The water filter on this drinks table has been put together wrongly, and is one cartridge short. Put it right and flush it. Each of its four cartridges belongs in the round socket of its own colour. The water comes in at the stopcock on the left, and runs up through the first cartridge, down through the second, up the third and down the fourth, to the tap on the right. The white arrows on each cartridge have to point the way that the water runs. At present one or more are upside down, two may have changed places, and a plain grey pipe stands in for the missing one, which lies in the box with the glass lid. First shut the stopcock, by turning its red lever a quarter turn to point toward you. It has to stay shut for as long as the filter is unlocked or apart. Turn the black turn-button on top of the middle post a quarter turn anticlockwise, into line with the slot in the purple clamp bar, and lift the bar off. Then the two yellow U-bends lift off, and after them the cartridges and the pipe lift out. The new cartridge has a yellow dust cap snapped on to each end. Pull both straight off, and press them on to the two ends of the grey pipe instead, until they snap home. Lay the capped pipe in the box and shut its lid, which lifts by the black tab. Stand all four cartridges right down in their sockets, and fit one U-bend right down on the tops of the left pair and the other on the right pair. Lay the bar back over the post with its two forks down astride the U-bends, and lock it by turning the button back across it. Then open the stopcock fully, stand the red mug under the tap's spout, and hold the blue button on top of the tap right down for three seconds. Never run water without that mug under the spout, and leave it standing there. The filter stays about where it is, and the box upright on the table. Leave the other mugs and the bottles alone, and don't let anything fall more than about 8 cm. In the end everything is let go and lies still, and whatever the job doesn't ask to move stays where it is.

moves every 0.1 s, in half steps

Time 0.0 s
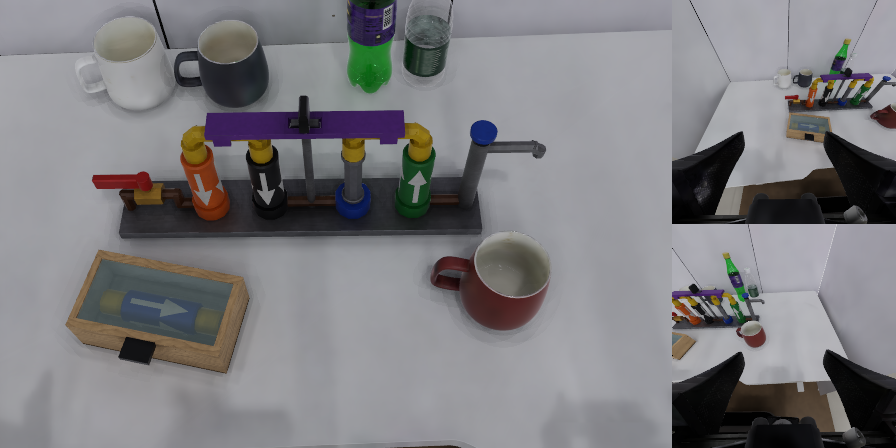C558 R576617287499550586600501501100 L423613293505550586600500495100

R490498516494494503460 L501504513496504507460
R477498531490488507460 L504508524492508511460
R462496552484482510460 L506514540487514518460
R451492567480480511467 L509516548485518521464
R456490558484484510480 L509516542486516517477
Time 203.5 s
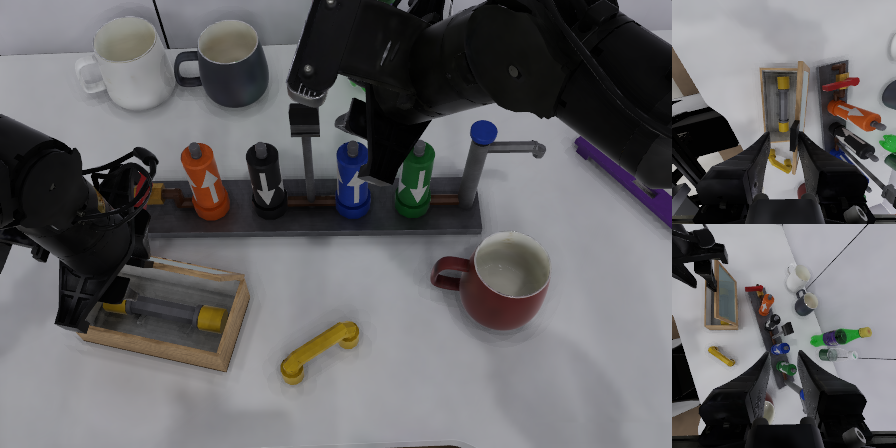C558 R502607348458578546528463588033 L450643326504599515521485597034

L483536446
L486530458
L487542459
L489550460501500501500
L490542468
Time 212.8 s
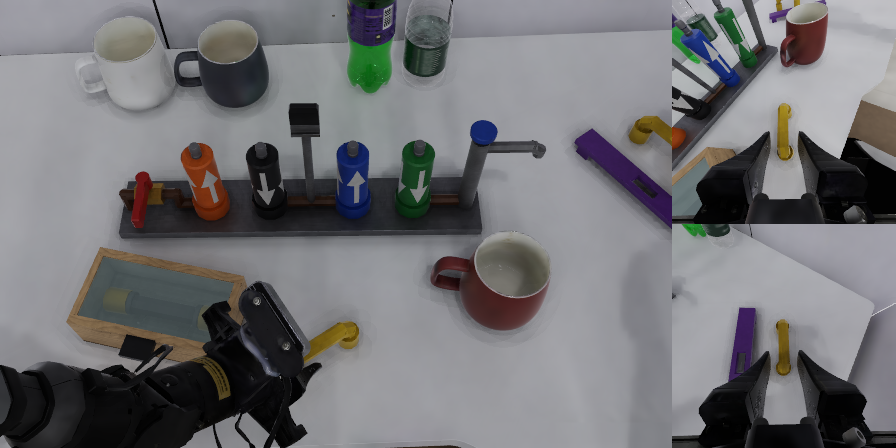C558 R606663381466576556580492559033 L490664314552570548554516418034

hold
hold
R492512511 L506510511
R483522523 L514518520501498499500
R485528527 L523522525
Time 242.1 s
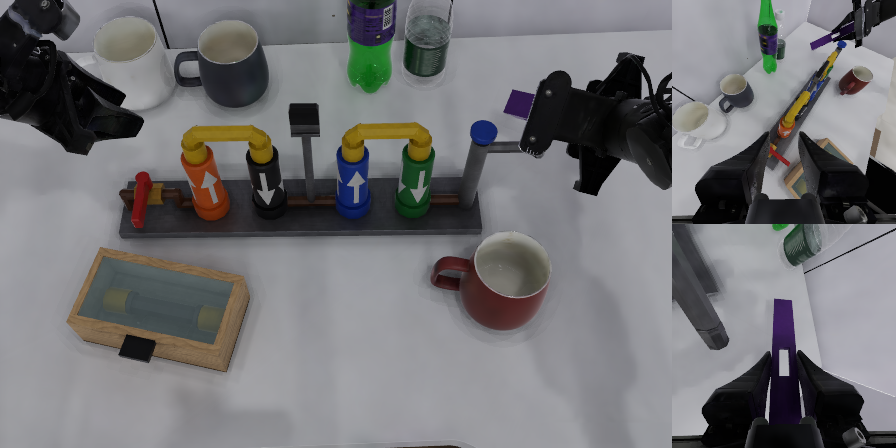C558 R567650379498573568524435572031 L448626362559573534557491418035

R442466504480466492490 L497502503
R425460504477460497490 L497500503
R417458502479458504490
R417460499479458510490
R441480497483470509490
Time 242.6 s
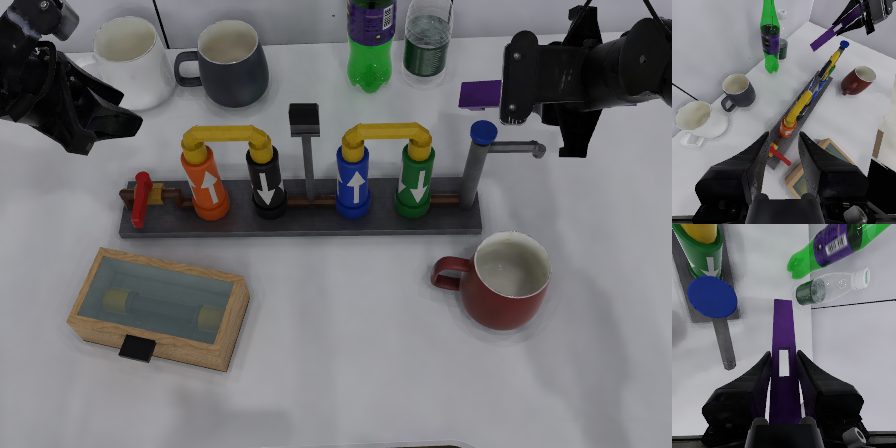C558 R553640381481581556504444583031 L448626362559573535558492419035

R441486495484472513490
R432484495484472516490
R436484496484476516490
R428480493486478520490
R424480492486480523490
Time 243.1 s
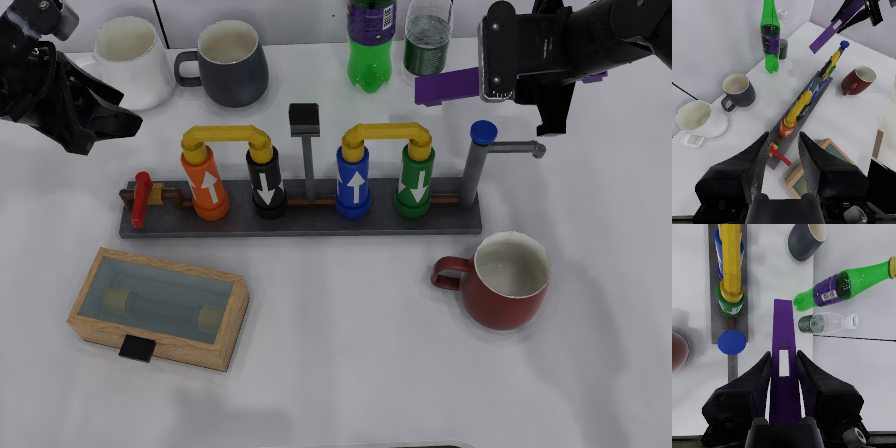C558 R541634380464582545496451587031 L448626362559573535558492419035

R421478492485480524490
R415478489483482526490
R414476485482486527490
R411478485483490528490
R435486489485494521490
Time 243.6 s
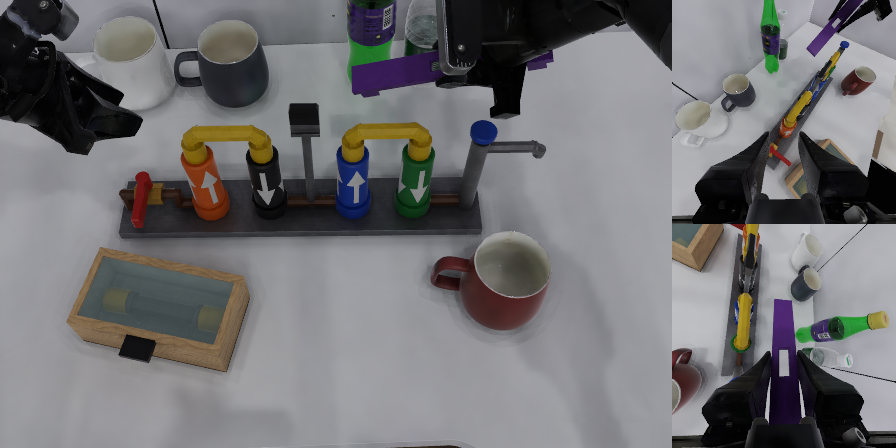C558 R524628378447578534495457590031 L448626362559573535558492419035

R435488486485496521490
R429488483482498524490
R415486480479498527490
R433490485483498523490
R433494479482496521490
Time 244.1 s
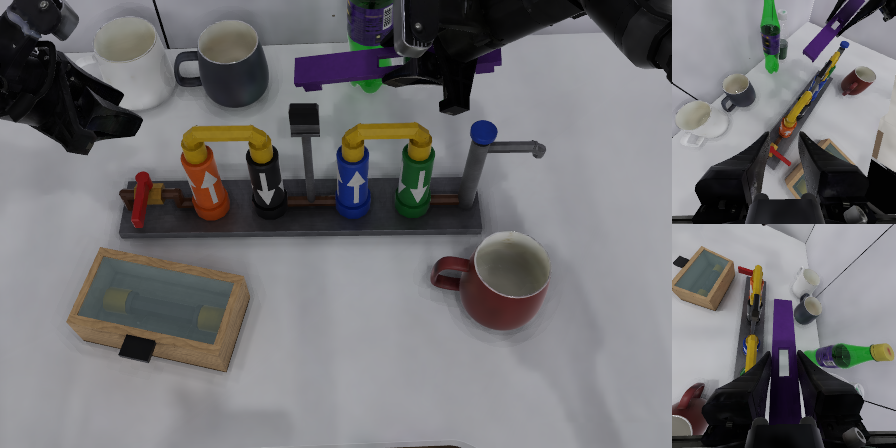C558 R511624375436572526499465594031 L448626362559573535558492419035

R426496475479496521490
R419496471477496523490
R436498476482496518490
R445502479484496516490
R452504480484496513490
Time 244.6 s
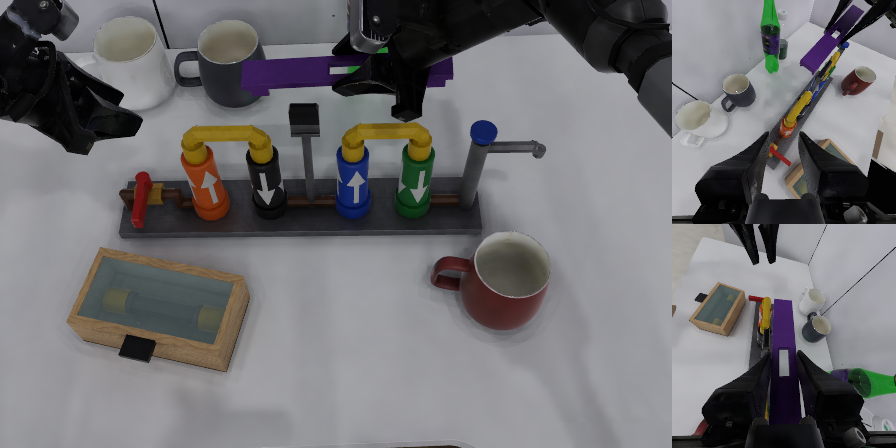C558 R499622371428567518501474597031 L448626362559573535558492419035

R455506480484496513490
R458506480486496511490
R465506485487496510490
R473506490490498507490
R479510493492498506490
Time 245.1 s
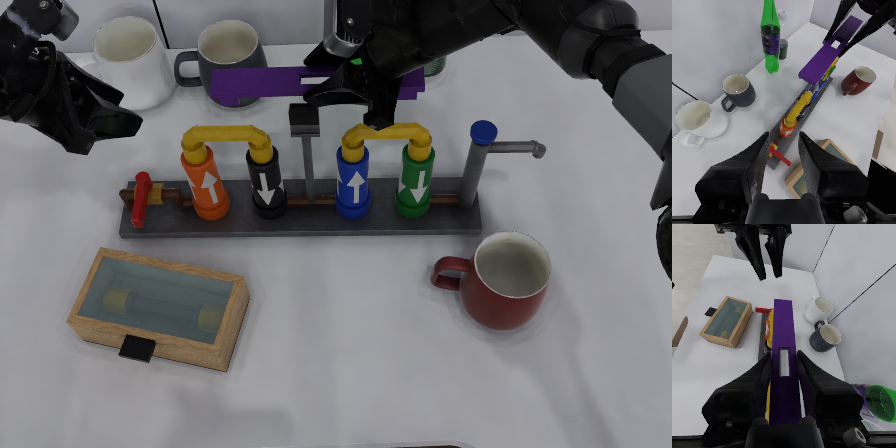C558 R492623368425564513500480598031 L448626362559573535558492419035

R482512493493498504490
R482516493494498506490
R480518492494498506490
R480520492492496506490
R486518497493498504490
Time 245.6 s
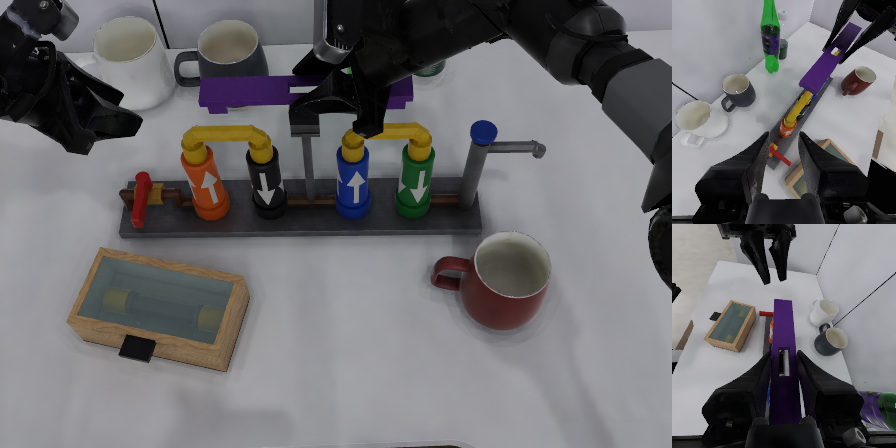C558 R490624366423563510499483599031 L448626362559573535558492419035

R490516499
R493510499
R494508500
R494508500
R494508500
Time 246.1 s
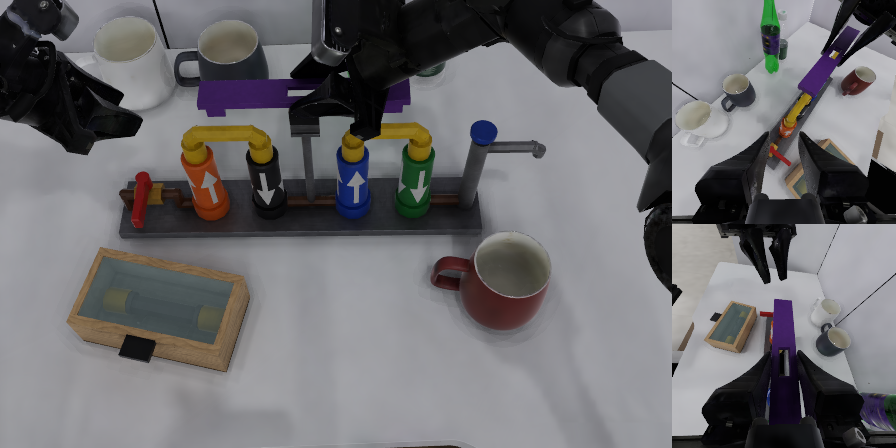C558 R489625366423563510500484599031 L448626362559573535558492419035

R494506500
R497504500
hold
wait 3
R501504501
R504510501
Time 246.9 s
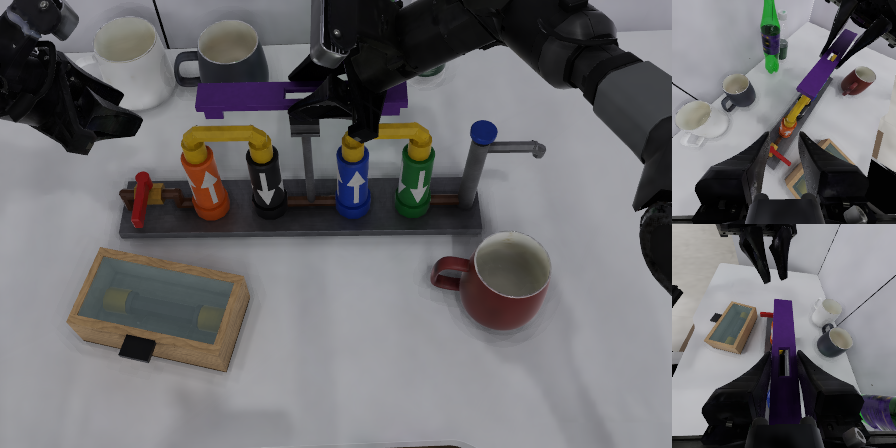C558 R489626366422562509499485599031 L448626362559573535558492419035

R504514501501500501490
R504520501
R506516503
R506510503
R506508503
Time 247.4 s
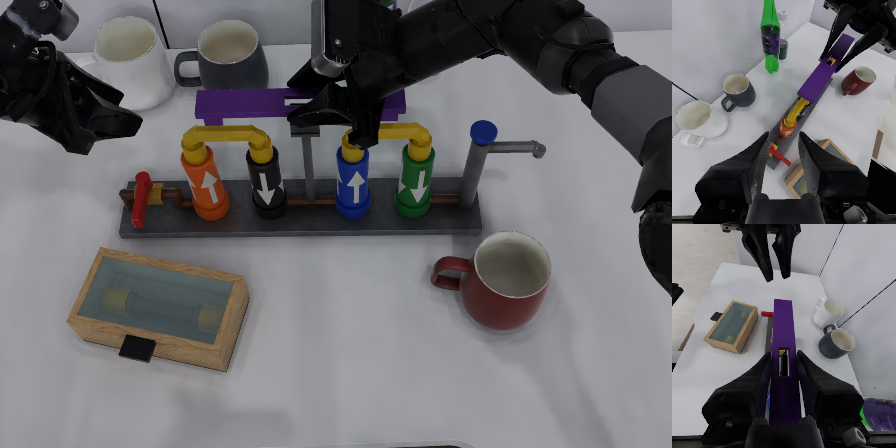C558 R488628366422562508498484599031 L448626362559573535558492419035

R506506503
R504506504
R507504504
R506504503
R501502501
R501500501
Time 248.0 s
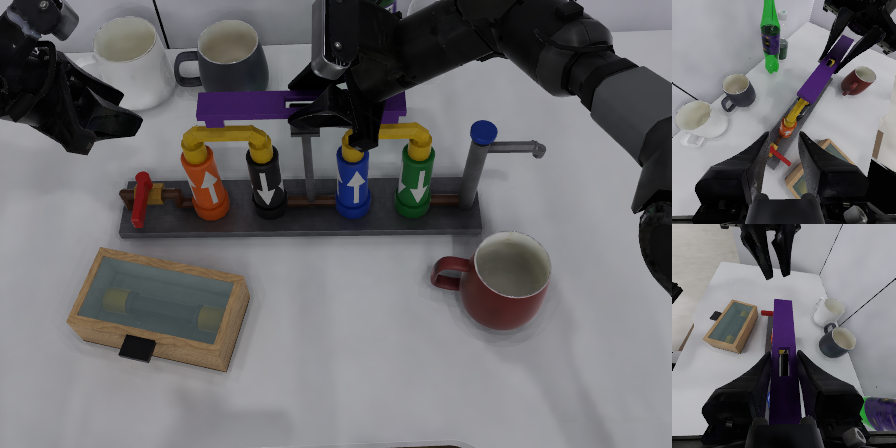C558 R489628366422562509499485599031 L448626362559573535558492419035

hold
R501504501
R503508503
R501518501
R500524503
R499530501
R499530501
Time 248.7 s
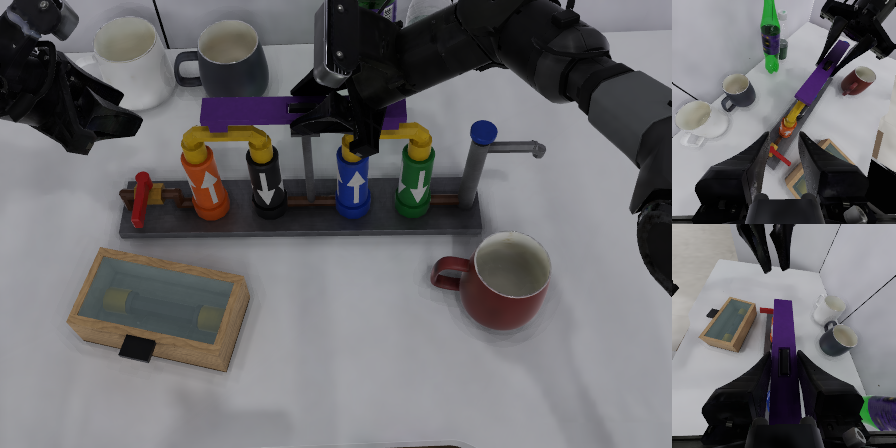C558 R489632366422562509499484599031 L448626362559573535558492419035

R500526500
R500516500
R497514500
R499516501
R497520500
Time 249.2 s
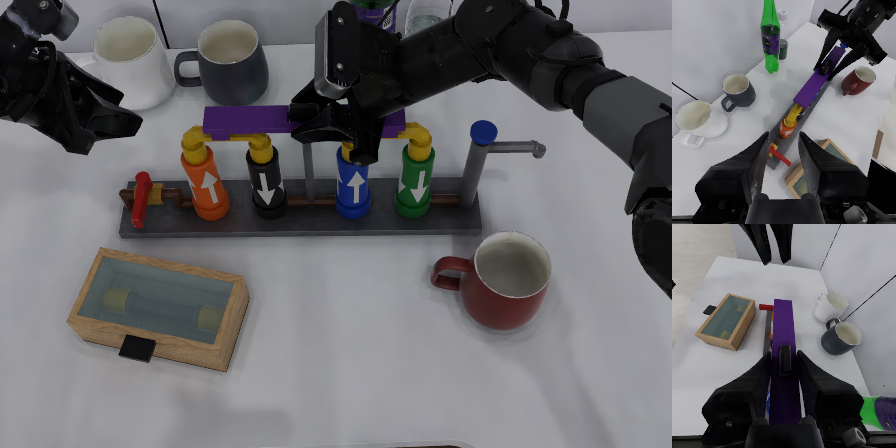C558 R489635366422562509499484599031 L448626362559573535558492419035

R499522499
R499516499
R499508499
R499504499
hold
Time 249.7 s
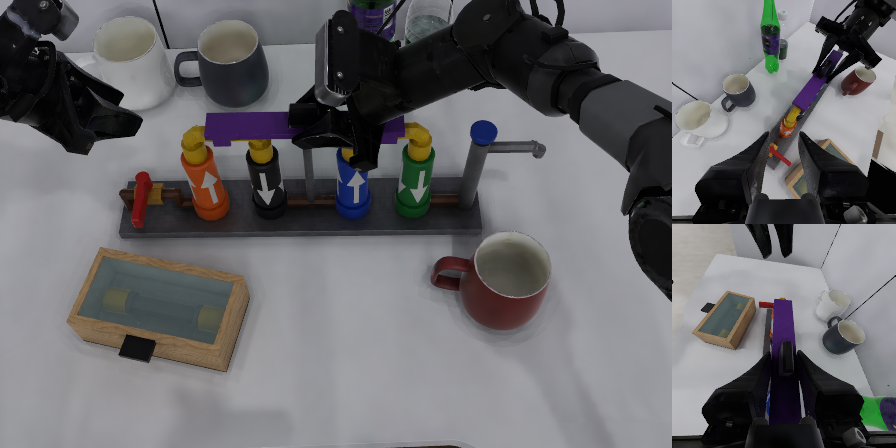C558 R489637366422562509499484599031 L448626362559573535558492419035

hold
R499502499500500500514
R500502500500500500514
R500502500500500500510
hold
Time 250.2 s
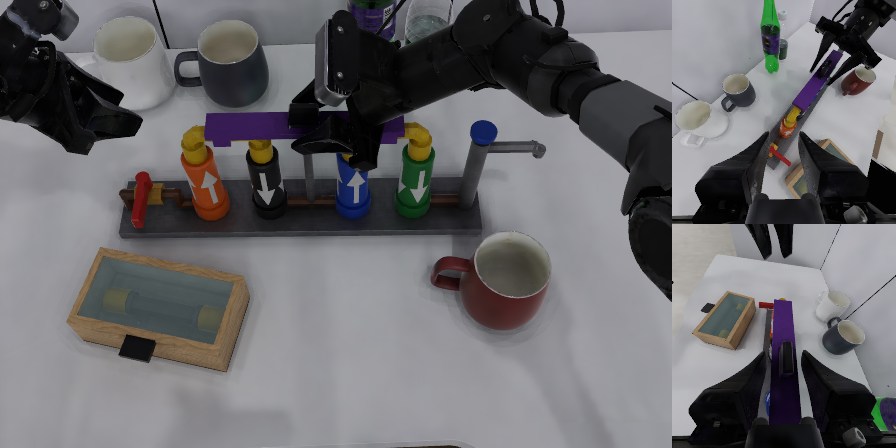C558 R489637366422561509499484599044 L448626362559573535558492419035

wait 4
R499490499496500501500
R499480499493500501500
R499470499490500501500
R499464499489500500500
R500476497490498499469
R503488497494498497469
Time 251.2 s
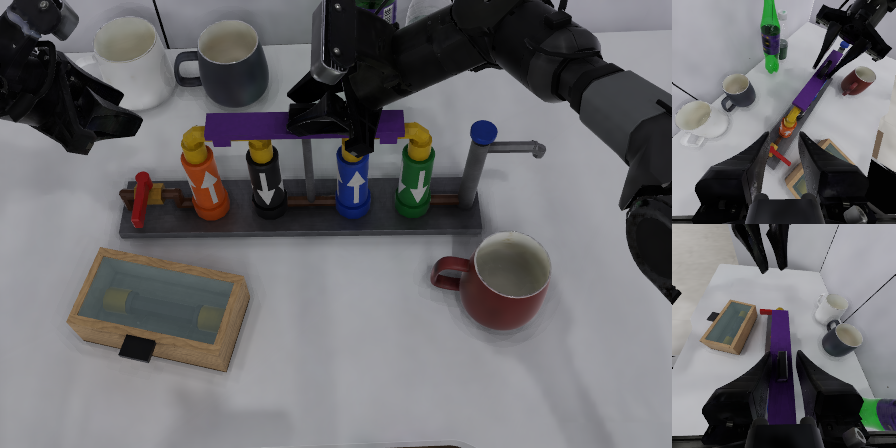C558 R488632367421561507500489599023 L448626362559573535558492419035

R503498497497498497483
R504500499
R503498500
R503496500
R503496500
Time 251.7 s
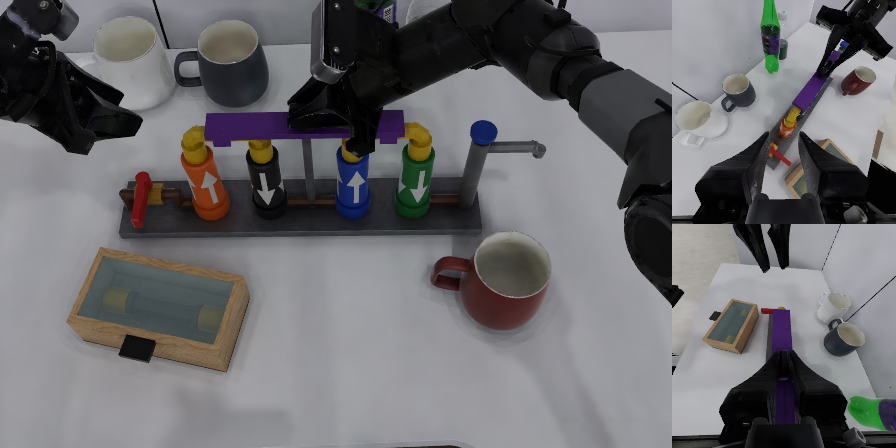C558 R488633366422562506499490599013 L448626362559573535558492419035

R500496500499510501500
R499494499499520501500
R499494499496532501500
R497488503497542503500
R494484503497548503500
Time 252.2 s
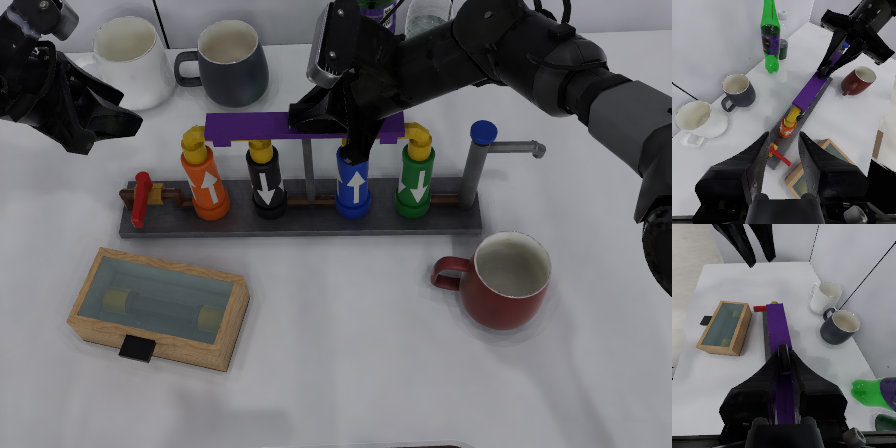C558 R489634366425564517516493598013 L448626362559573535558492419035

R494484506497550503500
R494484506497552503500
R497484506499552504500
R500484506499552504500
R500484506499550504500
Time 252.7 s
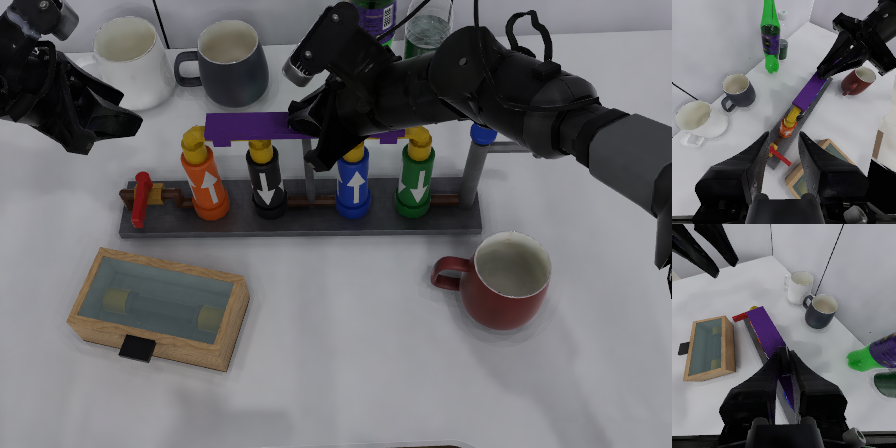C558 R489634367435565539549497587013 L448626362559573535558492419035

R500484506500546503500
R500484506501542504500
R499482504503536506500
R499482504503532506500
R500484503503528506500
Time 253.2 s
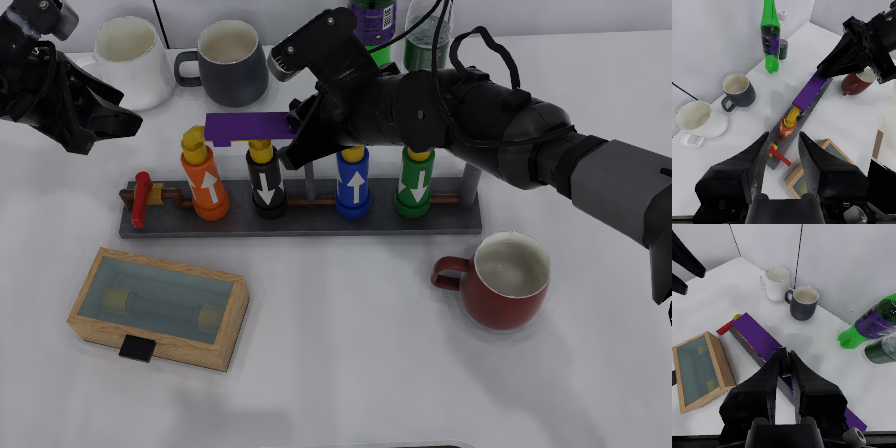C558 R489634367448567553571499571013 L448626362559573535558492419035

R500484503504524504500
R500484503504524504500
R499486501503522506500
R499486501503524506500
R499486501501524504500
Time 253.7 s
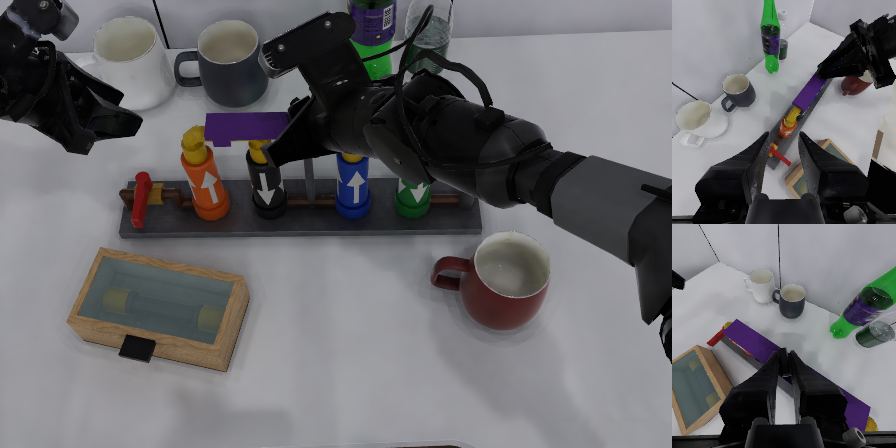C558 R490634367458567561582500557013 L448626362559573535558492419035

R499488501500530506500
R501488501499534504500
R501490504500540506500
R501490504499544504500
R503490503500548506500
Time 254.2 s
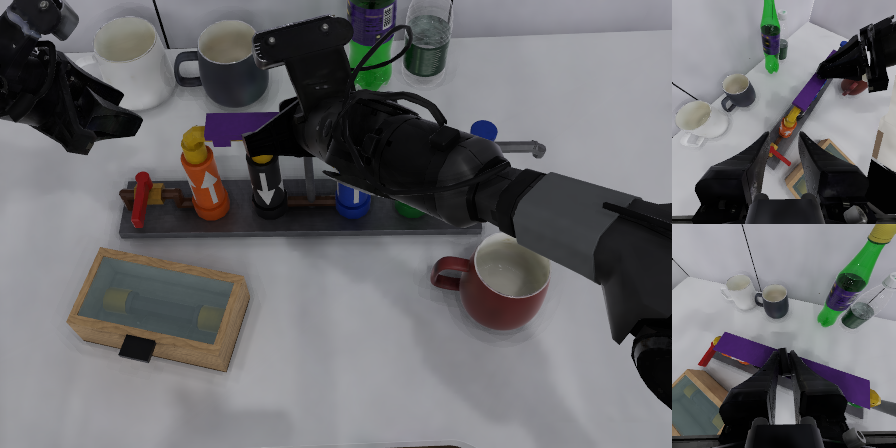C558 R490634367475568569594502533013 L448626362559573535558492419035

R504490504500548506500
R504490504500548506500
R503490503499548504500
R504490501499546504500
R504492499500542503500
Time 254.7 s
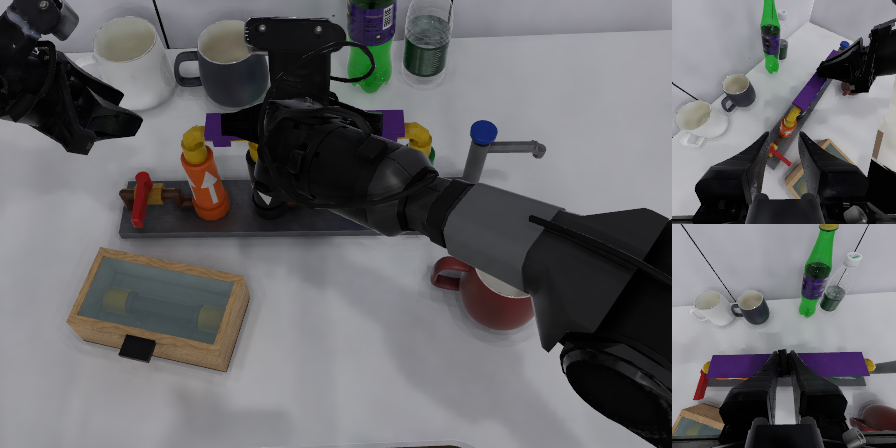C558 R491633368498569573600505499013 L448626362559573535558492419035

R503492500500532503500
R503492500501526501500
R500492500501514501500
R499492499501506501500
R499492499
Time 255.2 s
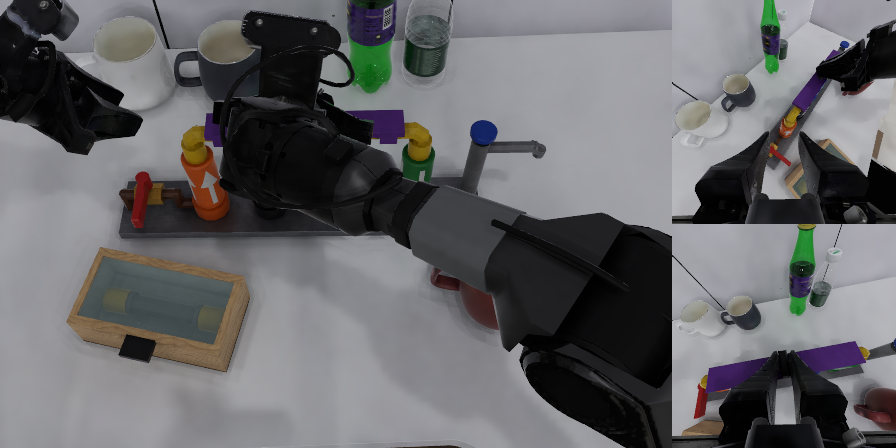C558 R491633368507569572599505486014 L448626362559573535558492419035

R499492499
R499492499
R499492499
R499492499
R499494499
R499494499
R499494499
R499494499
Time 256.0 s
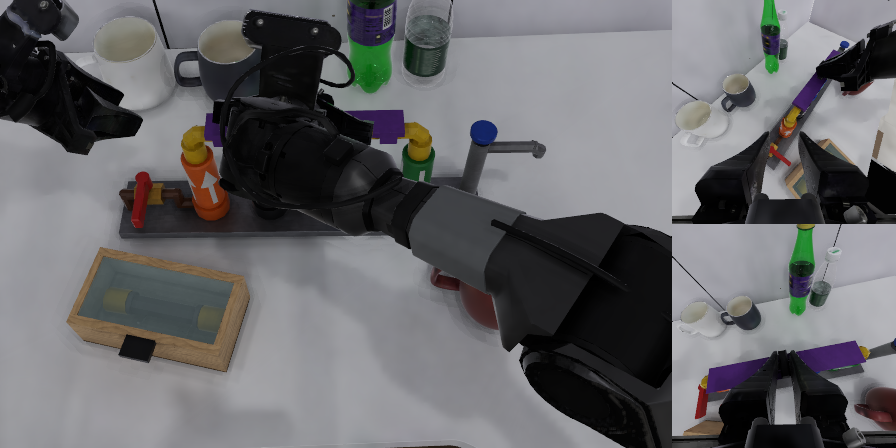C558 R491633368507569572599506485014 L448626362559573535558492419035

R499496499
R499496499
R499496499
R499496499
R499496499
R499496499
R499496499500500500518 L500508497494494503494
R499496499500500500518 L500514494489486506494
R499500501501498499509 L496524493482476507500
R504506504 L496532490477472509500
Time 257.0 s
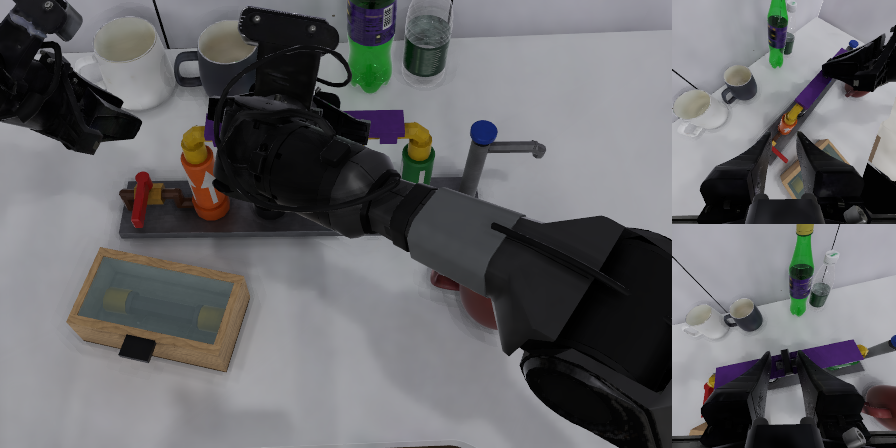C558 R490631367507568573599507484031 L447628362554576535566487426030

R504496490 L494536489475466511500
R503484475 L493538487475464514500
R501476467 L491542489475462514500
R498474462 L491544489476460516500
R501488473 L490544487477460517500
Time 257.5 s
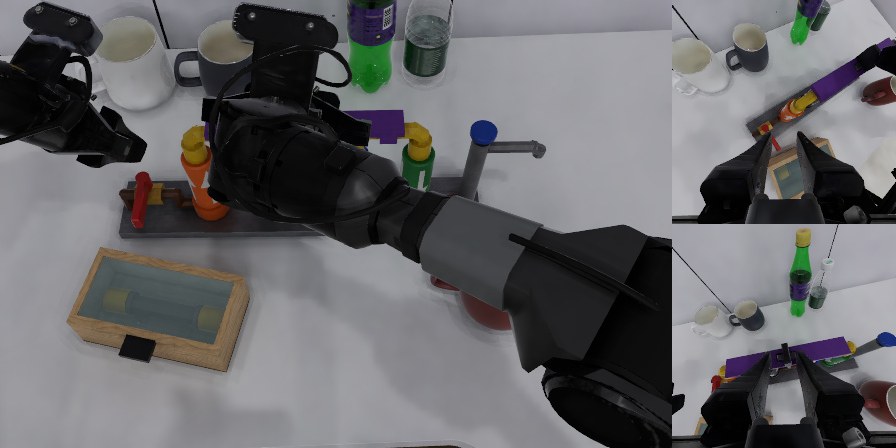C558 R490626363506567574599507485032 L446636359538587532584482449030

R503500486 L490544487477458517500
R503508494 L489546489480458517500
R503510497 L489548489482458518500
R503510497 L489550489482462518500
R503510497 L490548487485466518500
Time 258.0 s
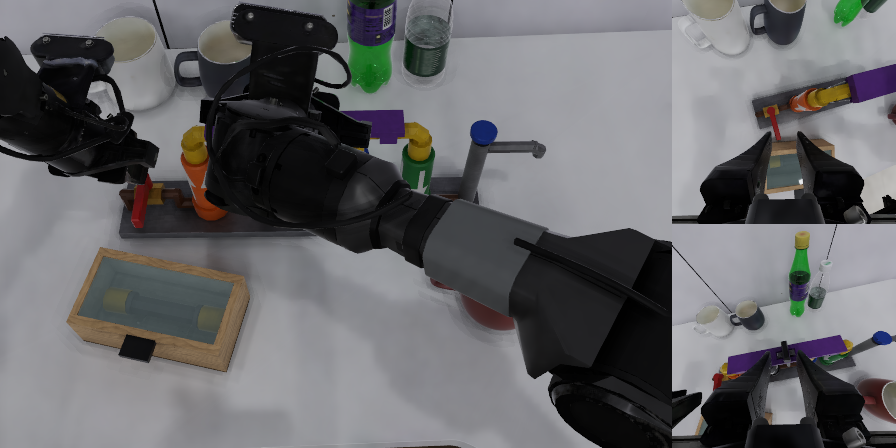C558 R490625362507567574599507485032 L444643356519594528597487478030

R503510497 L491542492487472516500
R501508499 L493536493490478513500
R501504499 L494532494492484511500
L496530493492486511500
L496528493493488510500
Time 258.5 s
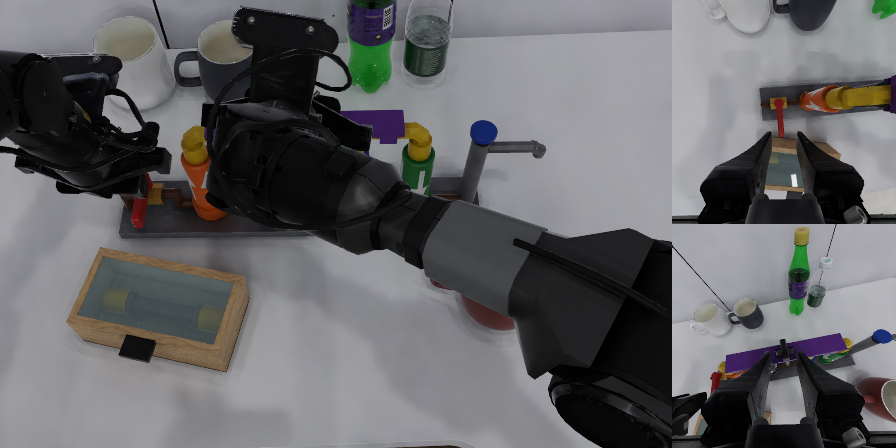C558 R490626362507567573599506485032 L443648355508597525600493494030

L496528493494488511500
L494528492493488513500
L497524494493492510500
L499518496496496507500
L499512496496500504500
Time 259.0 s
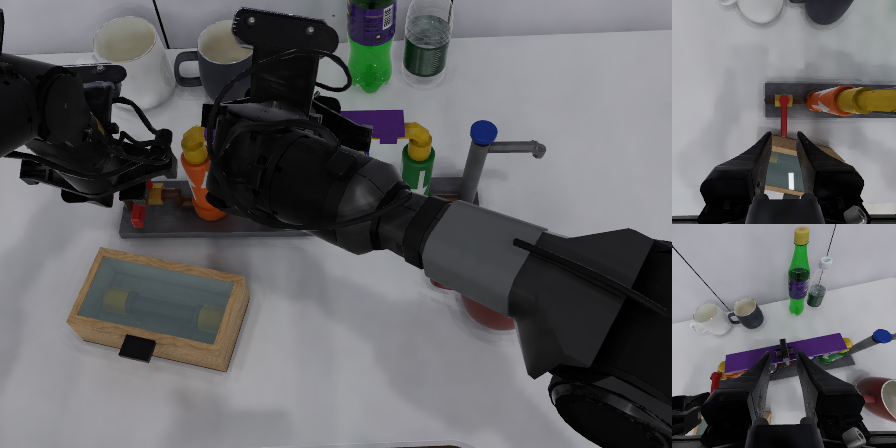C558 R490626362507568573599506485032 L443650354503597523600497502030

L500510497496502504500
L500510497496504504500
L500510497496504504500
L499508499
hold
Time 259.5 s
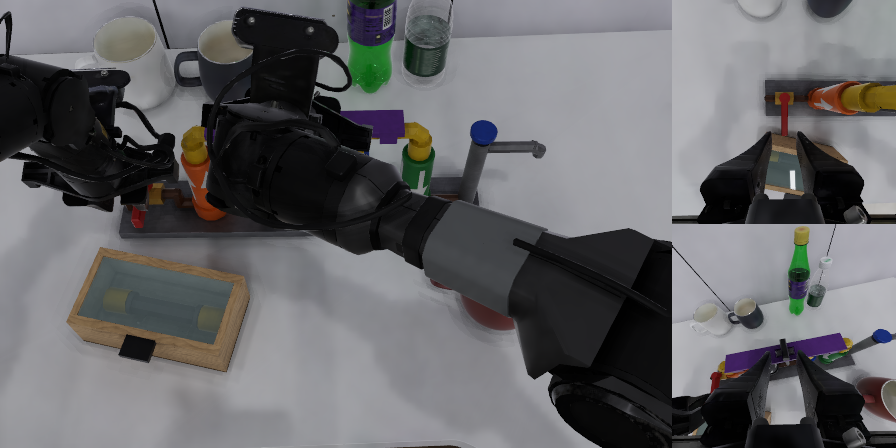C558 R490626362507568573599506485032 L442652353501598521600498501030

hold
hold
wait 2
L501514507
L500530511503500500500
L501538513504500499482
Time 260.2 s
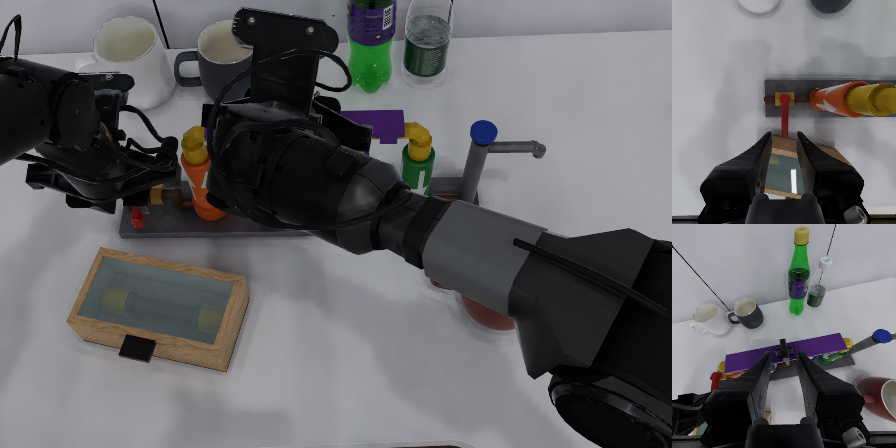C558 R490626362507568573599506485032 L442654354501598521600499501026

L501540513504500499482
L499538510501500499491
L497536508
L497524506
L497514503
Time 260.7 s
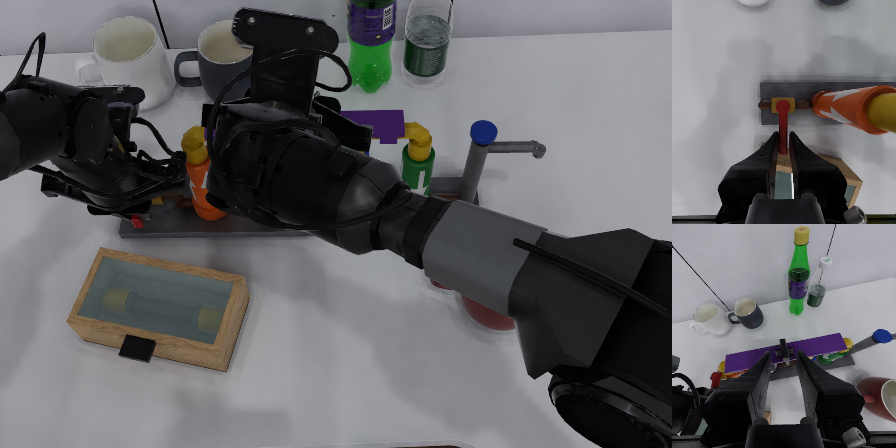C558 R490626362507568573599506485032 L443661356501598521600499500013

L493506501503508500500
L492504500501516501500
L486504500501526504500
L483504500501534504500
L482504501499538504500
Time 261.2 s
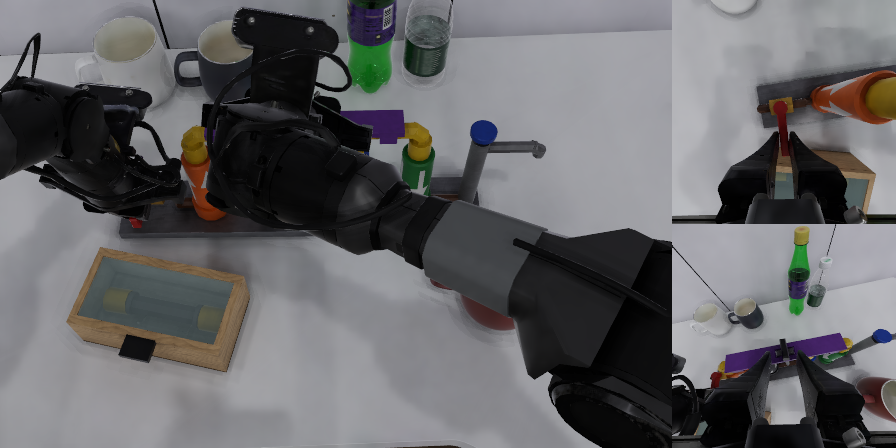C558 R490626362507568573599506485032 L442661356502598521599501483013

L479504501500542506500
L477504503500542506500
L476504504500544506500
L476504507500544506500
L476502507499544507500
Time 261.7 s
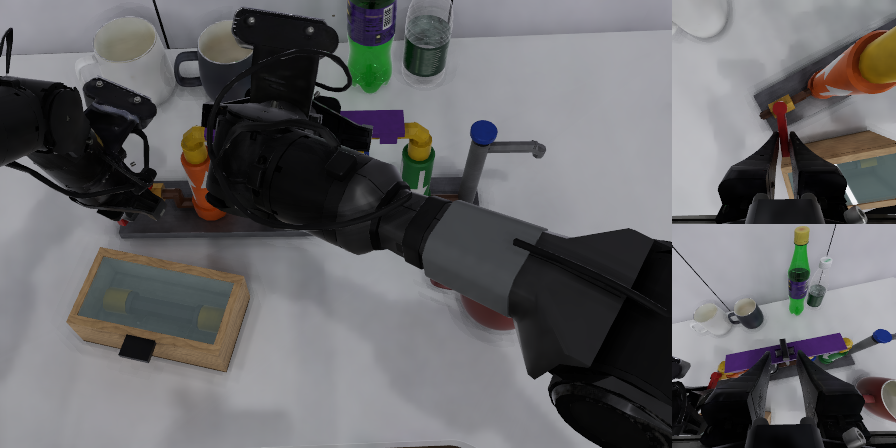C558 R490626362507568573599506485032 L439661357505598520588505452013

L477502509499544507500
L479502510500542506500
L480502511500542506500
L480500511500544506500
L482500513500544506500
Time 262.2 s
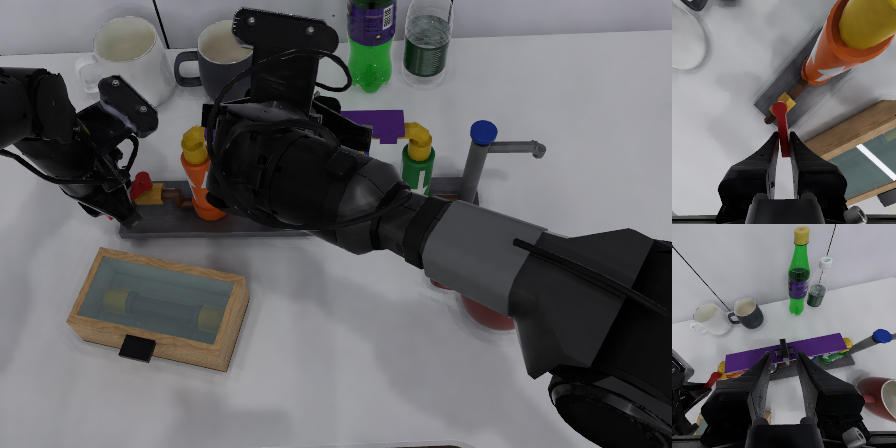C558 R490626362507568573599506485032 L436661358506598517567508426013

L482500516501544504500
L483500517501544504500
L485500518501544504500
L485500518501544504500
L487500518501542504500
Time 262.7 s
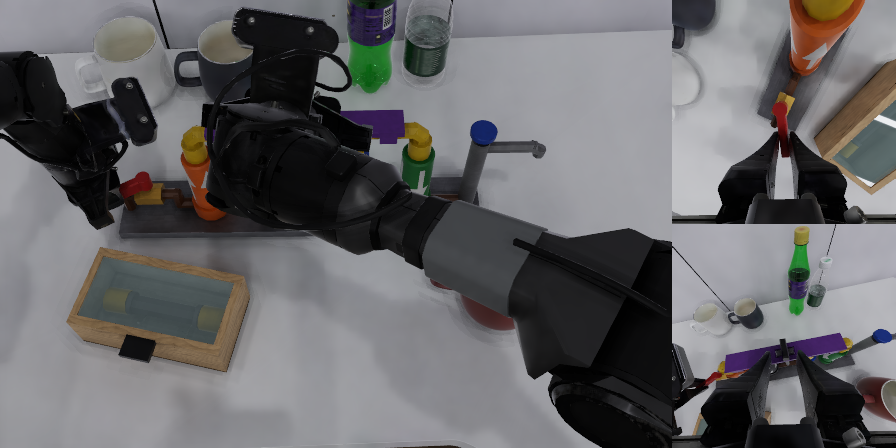C558 R490626362507568573599506485032 L434662361508599514539510408013

L489500520501542504500
L489498520503542503500
L490498521503544503500
L493498521503542503500
L494498520503538503500
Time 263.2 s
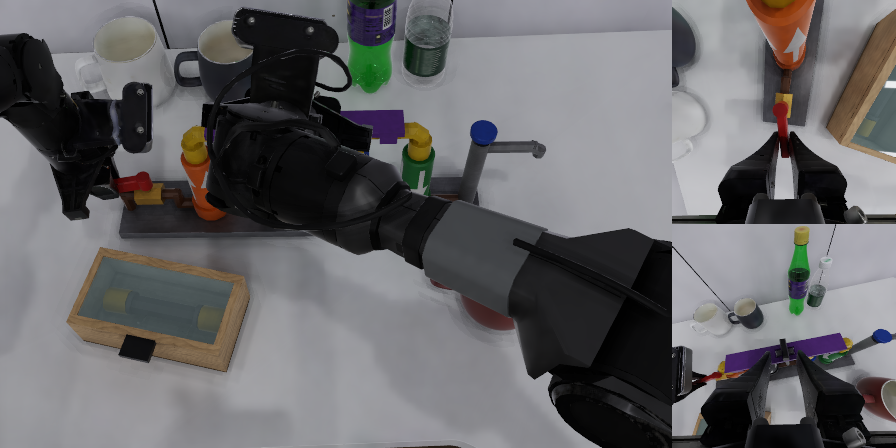C558 R490626362507568573599506485032 L433662364509599511507510401013

L496498518504534501500
L496498516504526501500
L496498516503520500500
L496498510503510500500
L496498507
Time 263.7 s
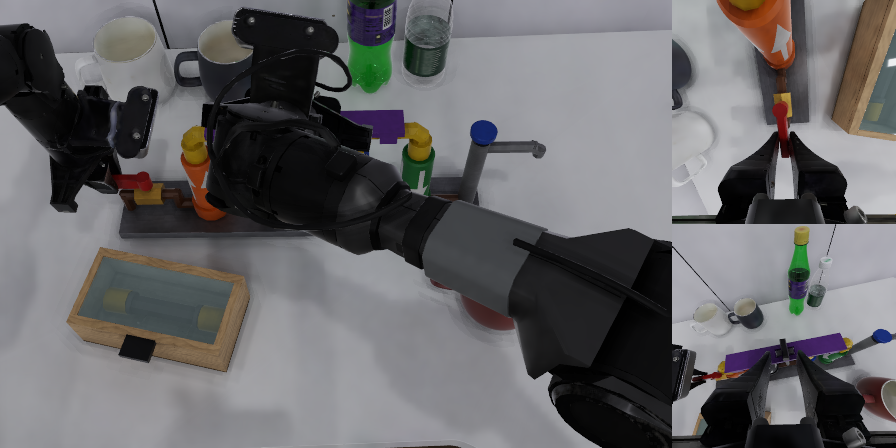C558 R490626362507568573599506485032 L433662366509599509490510401013

L497498508
L497498508
L497498508
L496498507
L496498507
L496498507
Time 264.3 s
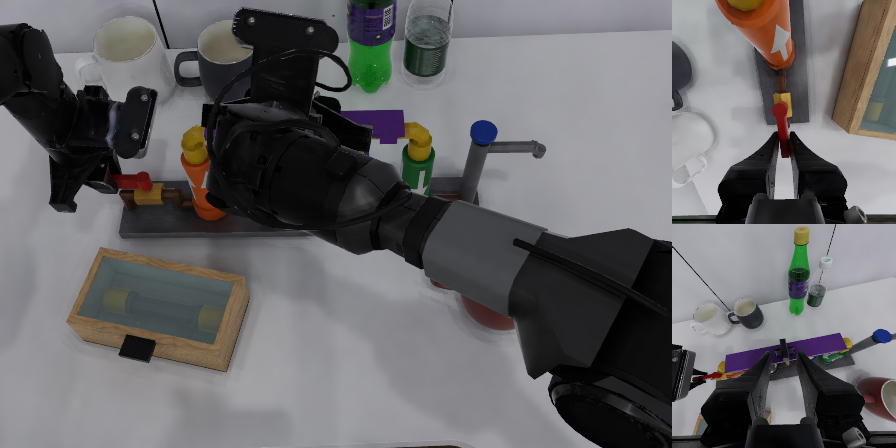C558 R490626362507568573599506485032 L433662366510599509490510401013

L496498507
L496498507
L496498507
L497498506
R510500493497492500500 L497498506503498500515
R520498486493484499500 L497498506503498500515
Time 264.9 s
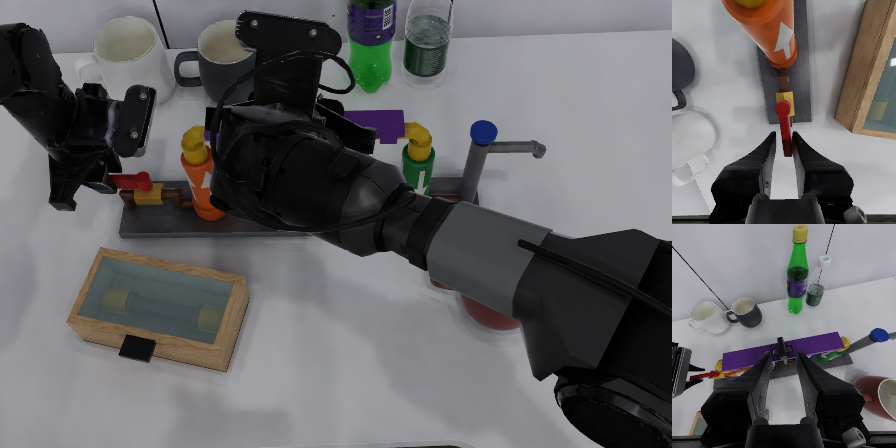C558 R492627360507569572599505486032 L433661367510599511490512401023

R535502479490472499500 L499500501500498500508
R545504477490464501500 L503502494
R557514480492460503500 L501482490
R564520481494456503500 L501464484
R544516487497466503500 L501464484496502501500
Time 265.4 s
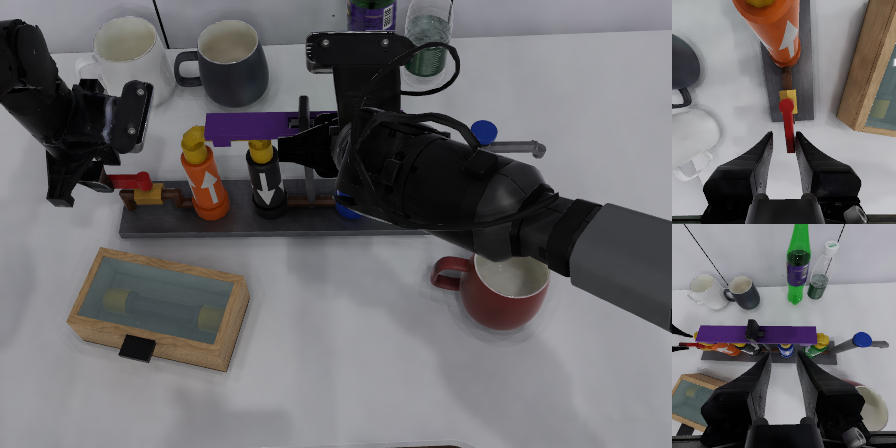C558 R505630356491574566600504508032 L432660367510599512490513401027

R544518490500468503500 L500458486
R549522487500468503500 L500460486
R554524486501468504500 L500462483
R561526487506472503500 L500474483
R561526487508474503500 L500484483
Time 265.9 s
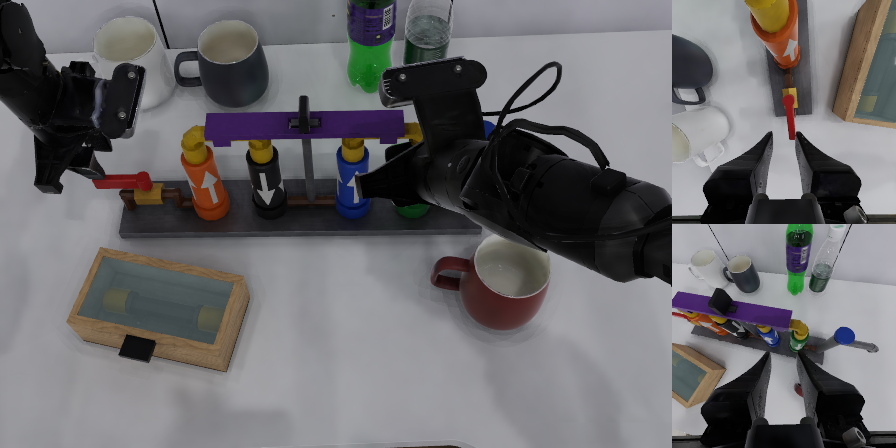C558 R519636352479576562596505527032 L432654367509599513489514402027

R557526488511474503500 L501490484
R557526488514478500500 L501492484
R559526488517482500500 L503492486
R555524490517484500500 L503492486
R558524490521486496500 L503494489
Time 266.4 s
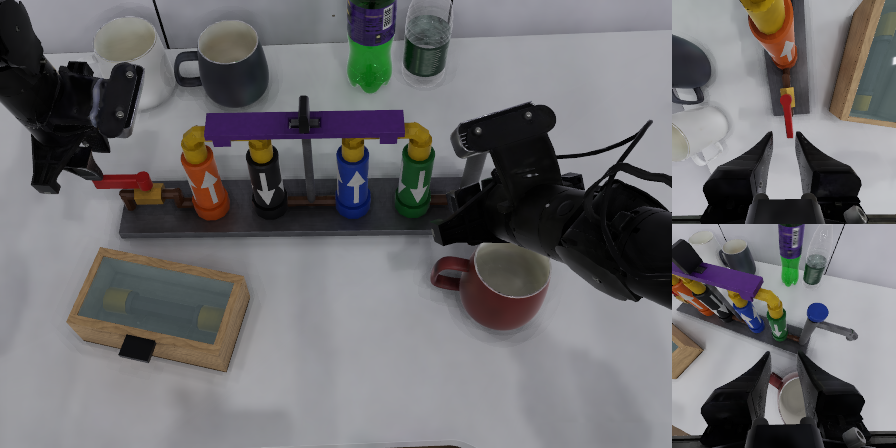C558 R533644348472572563592501539032 L432653366509599512489513401027

R559524488523488491500 L503496492
R555520490523492491500 L501500496
R548516491523496491500
R542512497521500493500
R535508498518502493500
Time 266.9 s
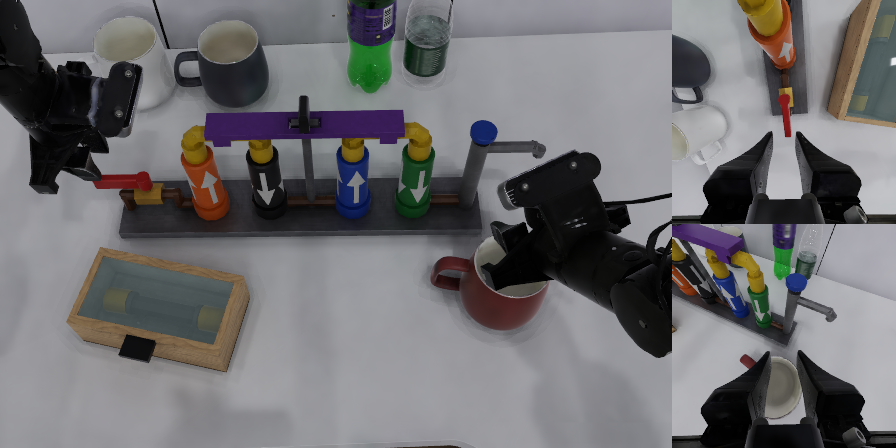C558 R544650344473567569590491543032 L432652366509599511490512401027

R530504501516502493500
R523500503514502494500
R518498504513502496500
R516498504511502497500
R517500503510502496500
